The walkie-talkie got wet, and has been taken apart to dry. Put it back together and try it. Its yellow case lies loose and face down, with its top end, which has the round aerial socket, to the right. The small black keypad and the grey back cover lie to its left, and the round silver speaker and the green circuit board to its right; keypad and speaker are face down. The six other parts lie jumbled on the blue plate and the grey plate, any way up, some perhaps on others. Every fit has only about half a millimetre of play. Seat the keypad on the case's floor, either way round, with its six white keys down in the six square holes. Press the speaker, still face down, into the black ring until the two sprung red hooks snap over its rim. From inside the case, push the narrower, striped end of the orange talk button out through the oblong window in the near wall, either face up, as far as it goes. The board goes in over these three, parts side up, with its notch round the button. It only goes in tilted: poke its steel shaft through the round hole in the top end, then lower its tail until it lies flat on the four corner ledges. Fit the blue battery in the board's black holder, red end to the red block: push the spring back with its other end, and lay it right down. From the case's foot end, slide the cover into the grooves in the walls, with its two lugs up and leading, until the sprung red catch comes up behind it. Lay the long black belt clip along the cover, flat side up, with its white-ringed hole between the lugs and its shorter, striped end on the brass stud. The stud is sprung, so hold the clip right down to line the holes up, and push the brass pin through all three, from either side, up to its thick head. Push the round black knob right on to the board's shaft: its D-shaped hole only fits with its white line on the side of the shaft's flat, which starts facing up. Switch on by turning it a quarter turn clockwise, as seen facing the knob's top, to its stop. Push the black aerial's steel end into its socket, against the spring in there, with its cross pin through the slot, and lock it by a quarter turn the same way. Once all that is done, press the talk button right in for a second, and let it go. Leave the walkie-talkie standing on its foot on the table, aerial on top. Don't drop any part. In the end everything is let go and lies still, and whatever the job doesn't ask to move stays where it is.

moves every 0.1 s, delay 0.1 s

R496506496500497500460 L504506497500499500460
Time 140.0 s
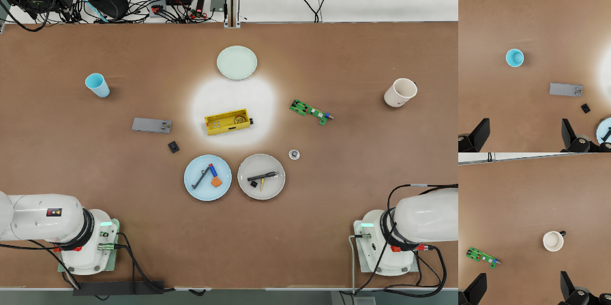C569 R651633415503599510600498492089e636594294 L376642401497600501600503495089e372590282

R491511493500494499460 L508513493500498500460
R480525484499485499460 L519528485500495500460
R470536476499478498466 L529541477501492500460
R459549463499470497481 L541555466501489499474
R453557454499465497492 L548564456502487499484
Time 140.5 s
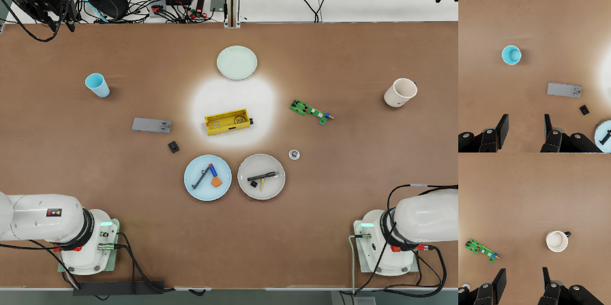C569 R643643412501600507599498510040e635593289 L382654398497600499600503501038e373590280

R450562447500462496500 L550569449502486499494
R451564444500461496500 L549571446503486499500
R453565443501461496500 L547570446503485499500
R455565444501460496500 L545570448503485499500
R456564447501460496500 L544569450503485498500
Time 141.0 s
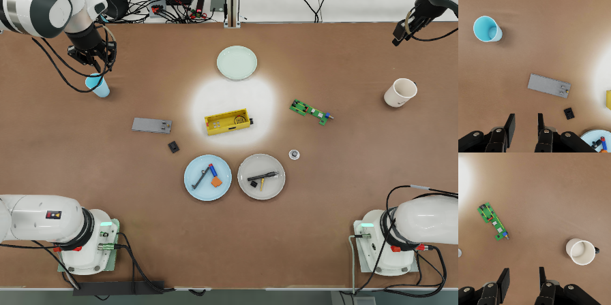C569 R622668396500600504583498556040e634591275 L402682383497600498598503517032e376589271

R456563449501460496500 L545568452503485498500
R456562451501460496500 L545568453502485499500
R456562453501460497500 L545567454502485499500
R456561454501460497500 L546567455502485499500
R456561455501460498500 L547569458502485498500
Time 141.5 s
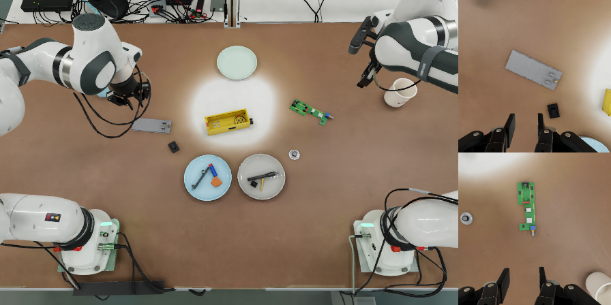C569 R602694379500600502545498589040e634591268 L420710366498600500594502534032e379590269

R456560455501460499500 L548572460501485498500
R455561456501460499500 L548574462500485498500
R453562458501460500500 L543568467499487498500
R451564460500460500500 L537561473498489498500
R451566462499461500500 L526545484498493499500
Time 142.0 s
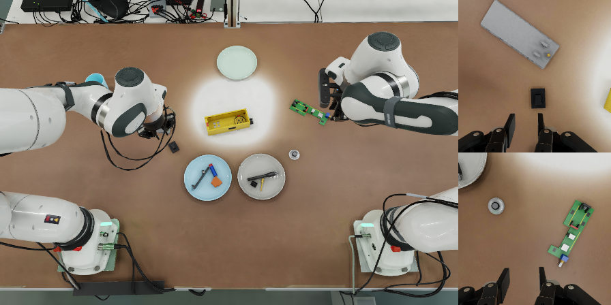C569 R584718361501600502495498600040e631591271 L436735351499600501587500550032e383591279

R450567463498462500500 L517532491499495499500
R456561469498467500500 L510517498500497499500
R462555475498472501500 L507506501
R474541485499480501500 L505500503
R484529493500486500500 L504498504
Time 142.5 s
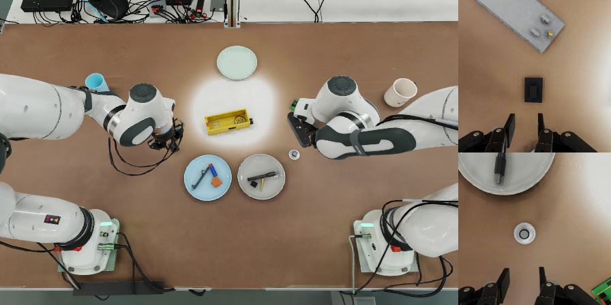C569 R568740348500600499456501590040e623592282 L440744348500600499585500553032e385592290

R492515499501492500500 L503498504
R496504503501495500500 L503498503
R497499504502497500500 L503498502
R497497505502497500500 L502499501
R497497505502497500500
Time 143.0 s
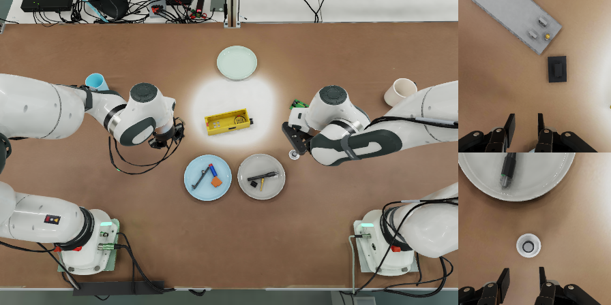C569 R567745347501600499452501587040e620594287 L440743349500600500585500553032e385592290

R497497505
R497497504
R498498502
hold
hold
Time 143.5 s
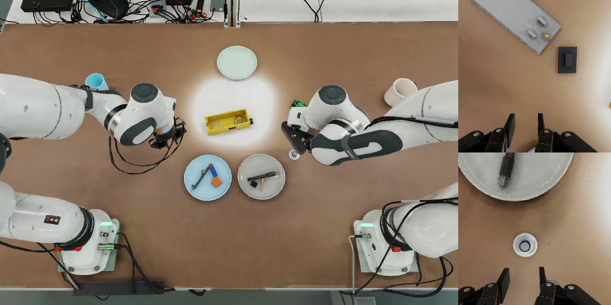C569 R566744348500600500450500586040e620594287 L441743349500600500585500553032e385593290

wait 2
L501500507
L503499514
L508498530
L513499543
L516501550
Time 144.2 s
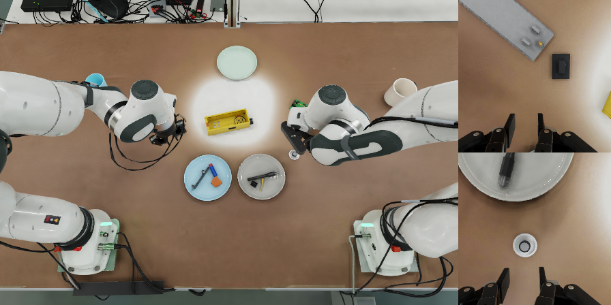C569 R566744348500600500450500586040e620594287 L442741355500600503585498553032e385594293

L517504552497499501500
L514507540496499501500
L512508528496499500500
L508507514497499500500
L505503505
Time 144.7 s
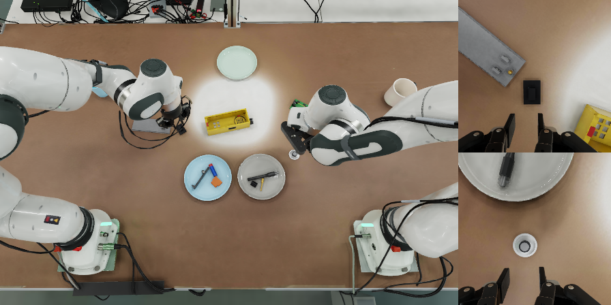C569 R566744348500600500450500586040e620594287 L446743371501600502584498554032e385598304

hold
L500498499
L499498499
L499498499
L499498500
